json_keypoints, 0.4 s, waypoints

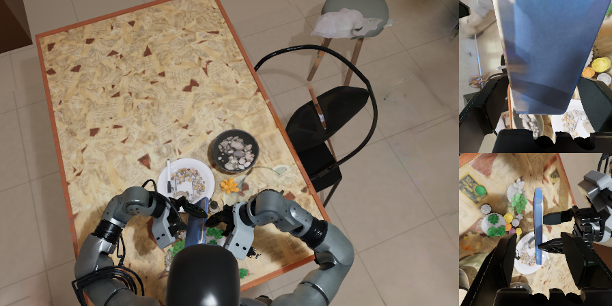R 209 3 244, -8 65 -76, 28 74 61, 47. L 245 62 176, -11 -72 -68, -21 69 -69, 69. Camera -2 -27 1080, 44 0 -90, -1 -100 0
{"right": {"points": [218.7, -75.5, 334.2, 199.9, -22.2, 223.3, 218.3, 27.2, 263.9]}, "left": {"points": [258.2, 148.4, 258.2, 235.1, 92.7, 145.3, 254.1, 31.2, 206.9]}}

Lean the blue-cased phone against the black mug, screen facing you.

{"right": {"points": [220.1, -70.3, 335.5, 200.7, -16.8, 225.0, 217.3, 31.7, 264.6]}, "left": {"points": [260.9, 144.2, 260.4, 239.9, 80.6, 153.9, 254.5, 29.9, 208.3]}}
